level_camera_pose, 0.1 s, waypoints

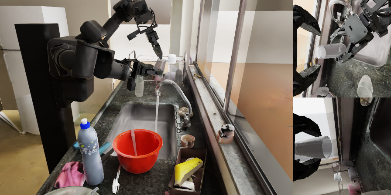R 85 300 1165, 78 19 59, -58 -14 81, 63. L 85 237 1152, 39 92 2, -11 3 99, 89. Camera 662, 0 38 92, 100 0 0
R521575541578519559442486581063 L521559538539592502489503599089

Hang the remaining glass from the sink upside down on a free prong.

R521575541578519559442486581033 L523564538538592502489502599085
